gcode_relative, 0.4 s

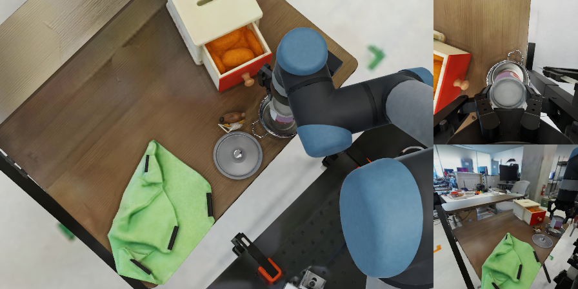R 486 -97 87, 0 -1 -100, -99 -12 0, 53. Camera 269 284 1438, 18 -16 -97, -67 -74 0

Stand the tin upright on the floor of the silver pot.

G91 G1 X0.2 Y-0.4 Z-18.4 A0.0 B0.0 C0.0 S13.5
